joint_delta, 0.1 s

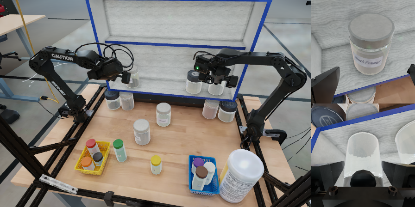R joints -22 81 69 -74 41 82, 196 -276 216, 63 -19 -75, 28 96 -1, 77. L joints 0 68 60 -59 -55 -62, 135 223 260, 82 -22 -53, -27 -96 0, 79. Camera -604 -89 740, 74 14 -66, 16 -99 -2

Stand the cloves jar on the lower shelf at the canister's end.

R501500496502500501503 L500500500500500500501
